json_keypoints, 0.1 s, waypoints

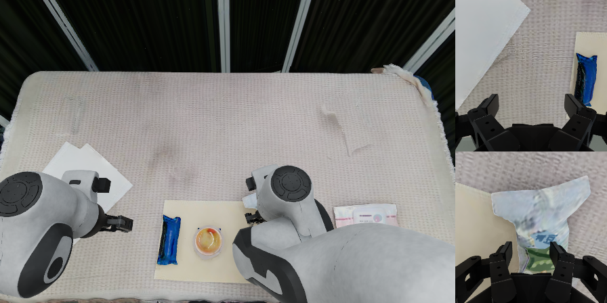R 393 -119 46, 1 0 -100, 36 -93 1, 50. L 329 276 130, 0 -2 -100, 3 -100 2, 85. Camera 237 -20 870, 38 2 -92, 6 -100 0
{"right": {"points": [392.0, -118.8, 165.6, 380.4, -86.3, 45.4, 405.5, -151.8, 45.8]}, "left": {"points": [328.5, 278.5, 250.1, 330.5, 223.4, 131.3, 327.1, 328.2, 128.9]}}

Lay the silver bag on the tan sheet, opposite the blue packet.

{"right": {"points": [340.1, -89.5, 160.1, 332.4, -54.8, 40.2, 347.6, -123.2, 39.9]}, "left": {"points": [325.7, 296.3, 262.3, 327.2, 244.4, 142.0, 325.2, 349.4, 142.5]}}
